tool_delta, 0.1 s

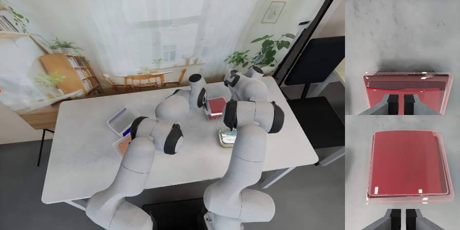R 366 1080 813, -29 96 -3, -15 -1 99, 5. L 196 1079 787, 33 94 5, -16 1 99, 6. Camera 1182, -2 83 55, 100 2 0

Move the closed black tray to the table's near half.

R501512497501502499502 L505512497500503500501
